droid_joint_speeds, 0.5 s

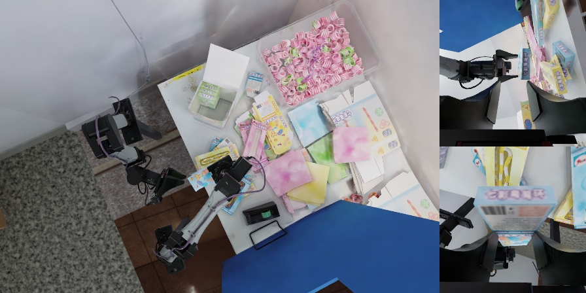R joints 32 121 111 -74 -15 23, 310 -48 137, -4 29 -96, 17 -94 -29, 61. L joints -87 105 24 73 -47 105, 169 -32 137, 77 -63 -9, 16 33 -93, 49. Camera 339 -25 1284, 2 6 -100, 94 -33 0

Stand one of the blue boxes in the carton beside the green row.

[0.00, 0.00, 0.01, -0.01, -0.01, 0.00, 0.43, 0.00, -0.02, 0.00, -0.03, 0.00, -0.01, 0.42]
